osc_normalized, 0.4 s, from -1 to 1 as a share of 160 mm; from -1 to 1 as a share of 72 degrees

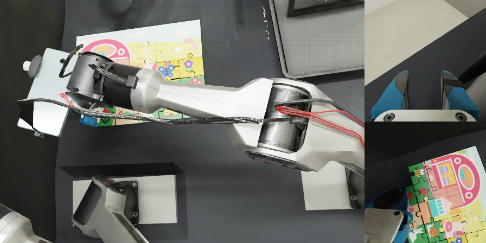R 204 291 52, 16 44 -89, 94 -34 0, 0. L 137 475 166, 41 54 -73, 77 -63 -4, 52. Camera 1 0 703, 23 14 -96, -9 -98 -16

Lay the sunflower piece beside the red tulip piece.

[-0.021, -0.023, 0.059, 0.009, -0.004, -0.006, 1.00, 0.000, 0.000, 0.000, 0.000, 0.000, 0.000, 0.14]
